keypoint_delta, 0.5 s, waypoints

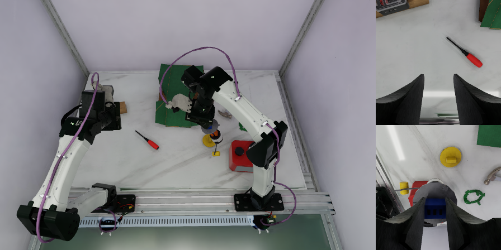R 68 720 440, -19 98 2, 12 1 99, 30. L -288 722 448, -1 71 70, 100 0 1, 44. Camera 960, 0 86 51, 100 0 0

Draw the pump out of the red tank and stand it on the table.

R429604560431460472405461411 L500500500496500500505500500
